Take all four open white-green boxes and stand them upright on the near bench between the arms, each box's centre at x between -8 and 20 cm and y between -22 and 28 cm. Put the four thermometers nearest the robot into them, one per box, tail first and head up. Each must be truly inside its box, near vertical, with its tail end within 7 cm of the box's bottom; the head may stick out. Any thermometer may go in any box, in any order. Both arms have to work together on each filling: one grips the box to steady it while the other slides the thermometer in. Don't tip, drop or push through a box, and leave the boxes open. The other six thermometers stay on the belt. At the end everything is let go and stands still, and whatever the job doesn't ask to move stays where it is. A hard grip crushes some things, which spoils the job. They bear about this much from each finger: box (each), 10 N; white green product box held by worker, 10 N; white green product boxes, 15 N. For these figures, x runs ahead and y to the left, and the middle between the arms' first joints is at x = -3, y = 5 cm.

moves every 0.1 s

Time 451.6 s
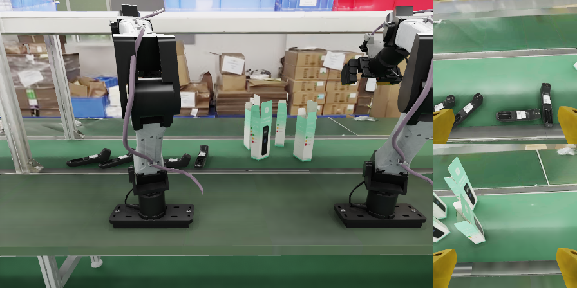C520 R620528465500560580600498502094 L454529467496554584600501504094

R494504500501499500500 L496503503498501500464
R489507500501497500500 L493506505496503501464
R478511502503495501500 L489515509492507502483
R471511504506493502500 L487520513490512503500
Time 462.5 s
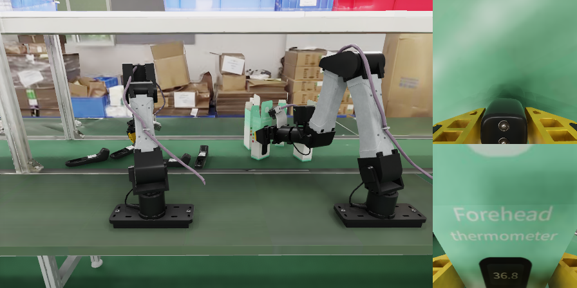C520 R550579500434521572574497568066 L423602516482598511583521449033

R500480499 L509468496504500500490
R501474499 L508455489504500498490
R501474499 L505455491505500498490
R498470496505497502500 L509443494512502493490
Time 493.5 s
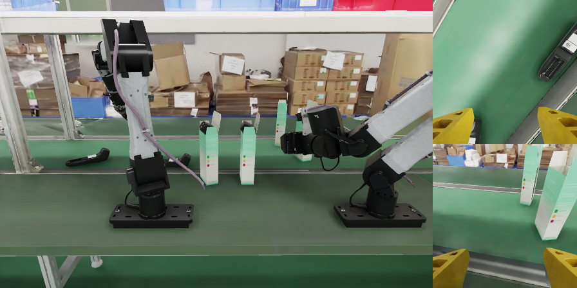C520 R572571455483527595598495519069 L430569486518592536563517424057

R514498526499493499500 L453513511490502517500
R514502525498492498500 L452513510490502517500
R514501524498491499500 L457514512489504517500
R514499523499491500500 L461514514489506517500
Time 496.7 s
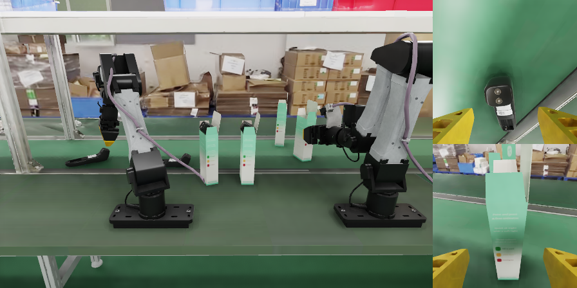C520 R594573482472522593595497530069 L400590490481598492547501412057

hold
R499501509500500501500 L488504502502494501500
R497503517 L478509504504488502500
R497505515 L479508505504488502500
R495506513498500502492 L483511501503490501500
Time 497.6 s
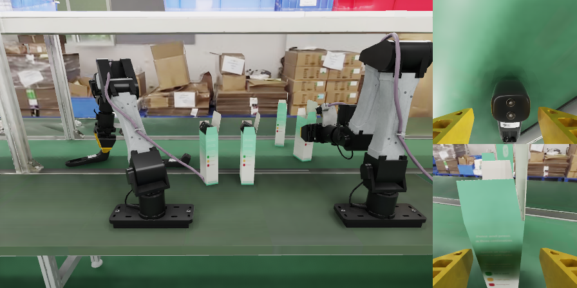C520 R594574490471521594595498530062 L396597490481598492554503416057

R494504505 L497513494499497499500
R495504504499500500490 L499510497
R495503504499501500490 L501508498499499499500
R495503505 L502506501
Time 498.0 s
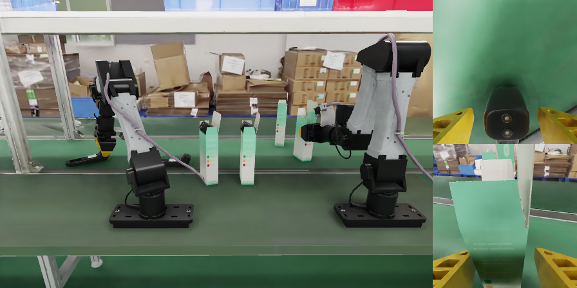C520 R593574492471521593595498530052 L396600490482598491555502416057

R495503505499501499500 L504507503500500500500
R496504504 L504508503
R497504502499501499495 L503506501
R497505500498501499495 L503504500
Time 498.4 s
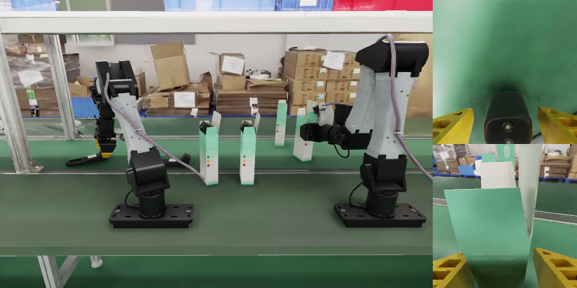C520 R592574494471520594595498530050 L396601490482598491555502416057

R497505500 L503503501
R497504500 L503502501
R497504499 L502501501
R498504499 L502502501
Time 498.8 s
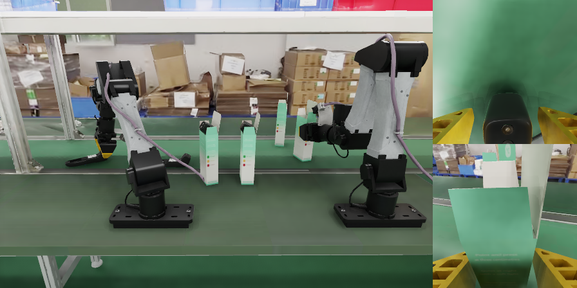C520 R592575494471521594595498530048 L396602490482598491554502416057

R500504499499500500490 L502502501500500499460
R500502499499500500490 L501502501500500499460
R500502499499500500495 L501501501500500500463
L500500501500500500467
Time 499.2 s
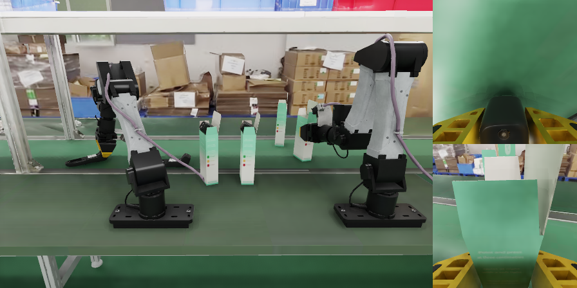C520 R592575494472521593596498529039 L396602490481598490554502416034

L500500500500500500467
L500500500500500500467
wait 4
R500493500501500500500 L498485503502500501490
R500486500 L497470505504500502490
R501482500503500500500 L495461508506500504490
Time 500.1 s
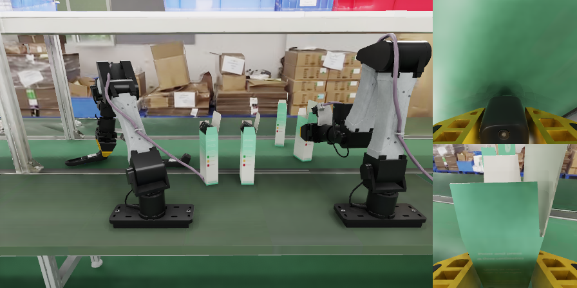C520 R592575493472524593596498529039 L396600489482598489554501416034

R498481494502502500500 L502454505511499502490
R495483487501504500500 L512449498514497500490
R495484487501505500500 L516448494514497498490
R495489484501505501500 L522446495515498498490
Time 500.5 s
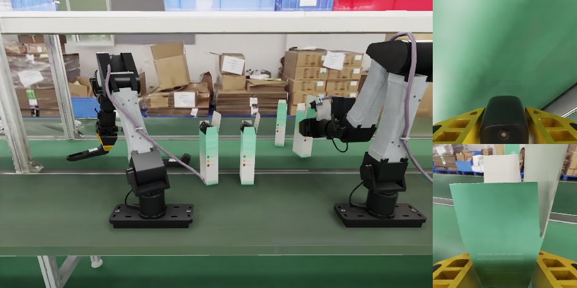C520 R589570491473524593596497528039 L399594488483598493556504417034

R494497482500506501500 L529452494514499498490
R491498480500505501500 L535458491512499497490
R491498479500505501500 L539459490512499497490
R492498478500505501500 L538459488512499497490
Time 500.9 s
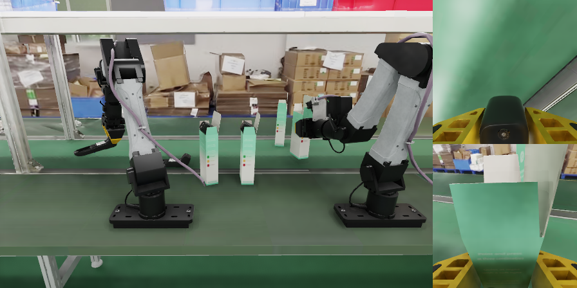C520 R584569484475525594596496526039 L410585484487599502557509419034

R493498478500506501500 L537460485512498497490
R493499479501506501500 L536462484511498496490
R494499480501506501500 L537464482510498496490
R495501480500505501500 L537467481509498496490
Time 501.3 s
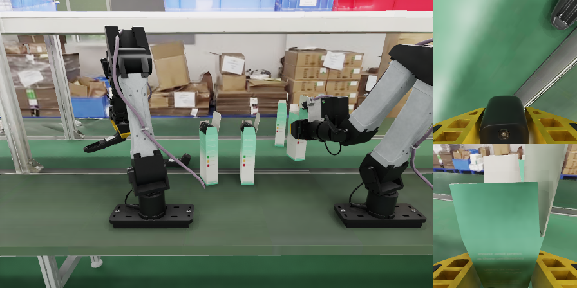C520 R579568477477525594597495525039 L422578479490599508559512420034

R496501480500505501500 L538468480509498496490
R495500479501505502500 L539468479510498495490
R495501479501505502500 L539469479510498495490
R495501479501505502500 L539469478510497495490
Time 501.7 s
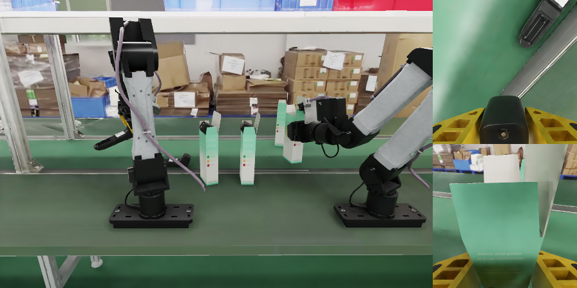C520 R574567470477524594597495525039 L433571473493599514560515422034

R496501479500505502500 L540471478509497495490
R497502479500504502500 L539472478509497495490
R498501479501504502500 L539473478509498494490
R497502479501504502500 L539474477509498494490
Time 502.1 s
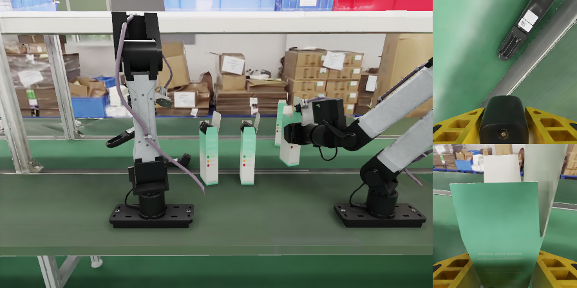C520 R570566463476524594597495526039 L445565467497598520562517423034

R497503479501504501500 L539475477509498494490
R499503479501504502500 L540475477509497494490
R500504479501504502500 L539476476509497494490
R500503479501504502500 L538477476509497493490
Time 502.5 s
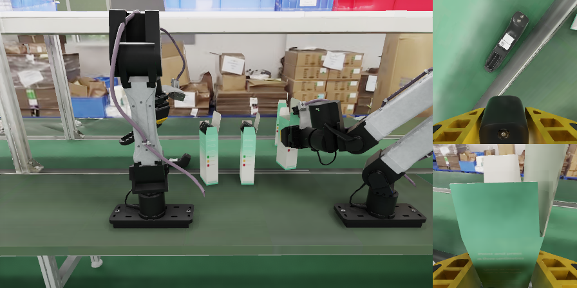C520 R566566455474523594596495527039 L458559461500596527563520425034

R500504479501504502500 L537477475509497493490
R500503478501503502500 L536476475509496493490
R502503480501503502500 L534477475508496493490
R500500481502503503500 L531474477509496492490
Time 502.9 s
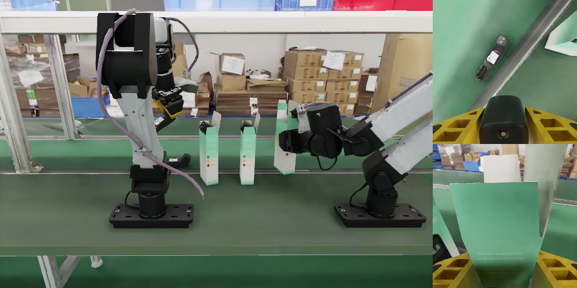C520 R562566447472522593595495530039 L470552455505594534564523426034

R497498482502503503500 L530472478510496492490
R496498483502502503500 L529469479511496492490
R496497482503502504500 L528469477511496491490
R496495480503501504500 L526468476511496490490
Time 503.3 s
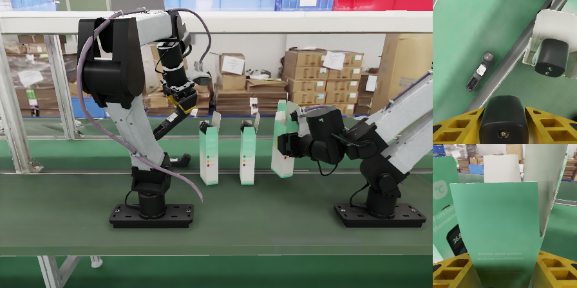C520 R560566441469520593594495533039 L481548449511591539564523427034

R496496480503501504500 L525466476511495490490
R496496480503500505500 L525465475510495489490
R495495480503499506500 L524464475510495487490
R495496480503499505500 L522465476510494487490
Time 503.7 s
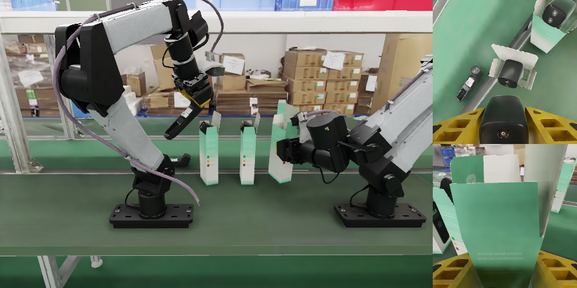C520 R556566432462517591592494539039 L494540440522587544564521427034

R494496480503498506500 L521464477510494485490
R492496480502497506500 L521463478510494484490
R492497480502497506500 L520463480510494483490
R488498481501496505500 L519462480510494481490
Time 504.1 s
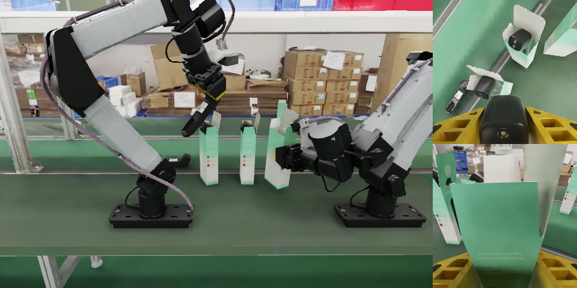C520 R554567425456514589589493545039 L504534433531582548564519425034

R485498481500495504500 L518461480510494479490
R483498482499494503500 L516461481509493479490
R479497486498495504500 L514464480509493478490
R476497490497496503500 L514467479509493476490
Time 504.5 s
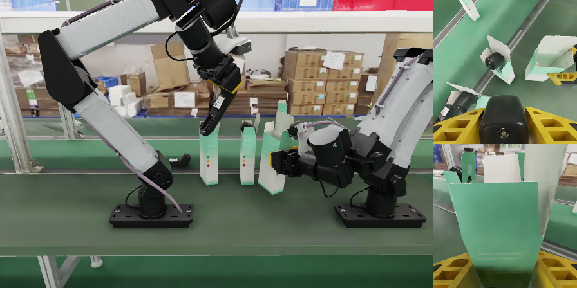C520 R549568420450513586586494551039 L514528423545573551563515424034

R477498493497496501500 L510471485508493478490
R474499493496494501500 L505470489509492476490
R472501494495493501500 L503470490510493475490
R473508494496491498500 L501472491512494473490
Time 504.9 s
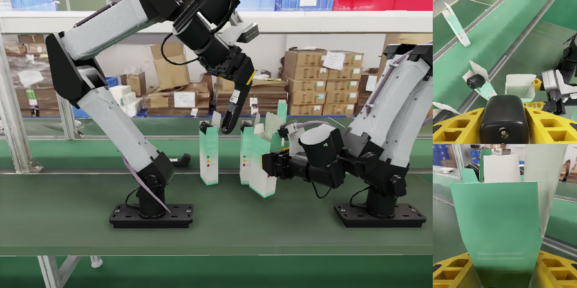C520 R541569416445516582583495556039 L524520412563555554561507421034

R477514496496490495500 L498473496512494473490
R480515496497490496500 L495478504513492473490
R481511494496490500500 L494481509514491473490
R485508495497493500500 L496493519512491483490
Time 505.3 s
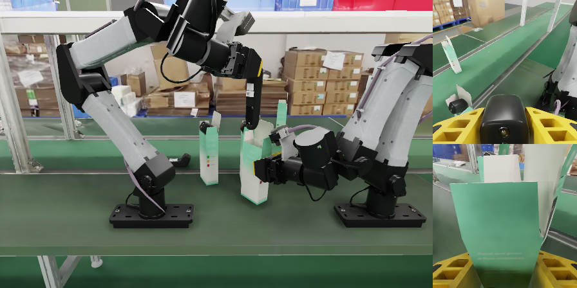C520 R536572414438520576577495564039 L529514408576528558562493422034

R491507498499496499500 L497502525511491494490
R494504501 L500506524510493501490
R496503502 L502508518508497503490
R497502503499500501500 L502506512506499502490
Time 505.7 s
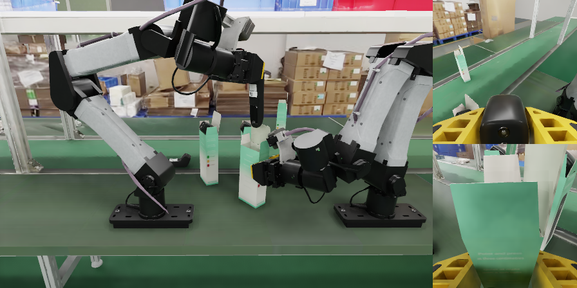C520 R534574414437521574575495566039 L530515414573521565568495427034

R497502503 L501504508504501502490
R498501503 L499504505503501501490
R498501503 L498505504
R498501503 L498506503
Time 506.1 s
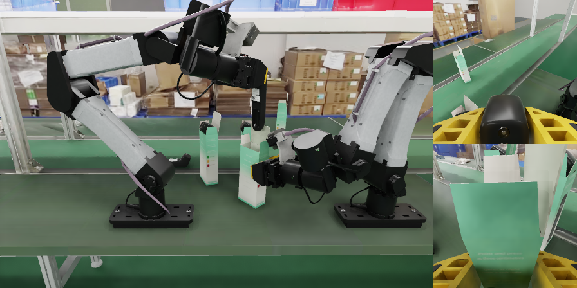C520 R534574414437521574575495565039 L532518415573521565567498426034

R498501503 L497505504502500500490
R498501502 L496503504
L495501504
L494498504
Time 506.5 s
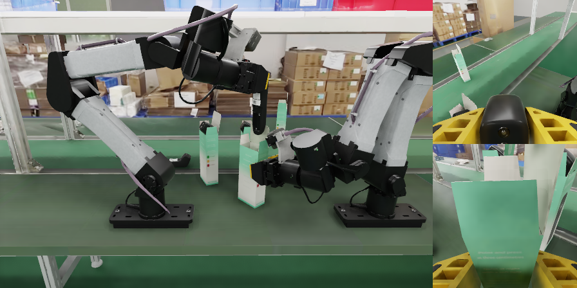C520 R534574414437521575576497565039 L533520415573522565567500426034

L494497504
L494496505
L494496505
L494497504
L496498503
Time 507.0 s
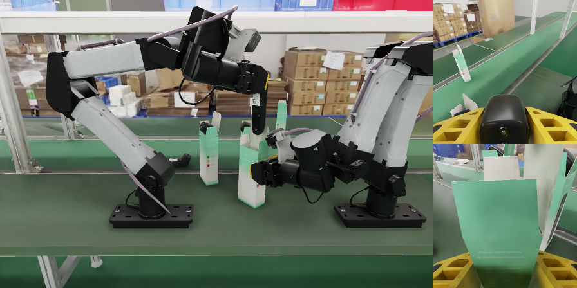C520 R534574414437521575576497565039 L533520416573522565567500426034

L496498502
L498498502
hold
hold
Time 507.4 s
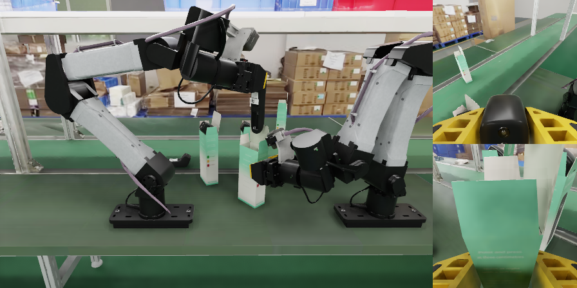C520 R534574414437521575576497565039 L532520416573521566567500426034

hold
hold
L498504503500501500490
L496507506501502500490
L496513506
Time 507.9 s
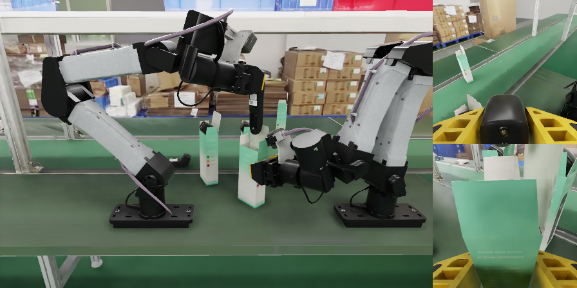C520 R534574414437521575576497565039 L531521418572520566568500426034

L498516503501503501490
L501524497501504501490
L503529493501504502490
L502536494501503502490
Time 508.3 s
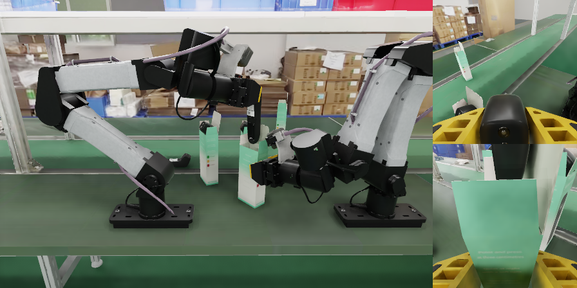C520 R534574414437521575576497565039 L530529419573519565567500425034

L501538495
L500539496
L500534497
L500527498
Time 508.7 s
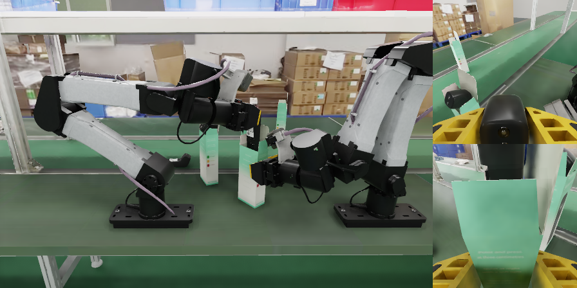C520 R534574414437521575576497565039 L530542418574519565566500425034

L500521498
L500517498
L500514498
L500511498
